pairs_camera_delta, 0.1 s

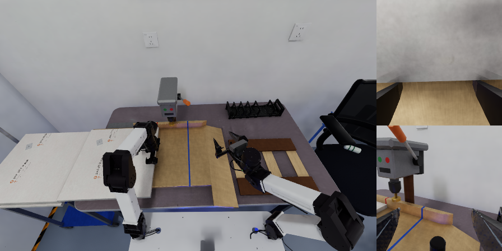R 165 54 765, -46 -67 59, 89 -36 28, 87. L -181 175 896, 9 67 74, -3 -74 67, 87. Camera 863, -3 -67 -75

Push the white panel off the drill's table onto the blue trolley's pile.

R: position x=+2 y=-6 z=-9 rotation rx=+1.6 ry=-0.5 rz=+0.9 grip=+1 | L: position x=-61 y=+7 z=+1 rotation rx=-0.9 ry=-6.2 rz=+4.2 grip=+1
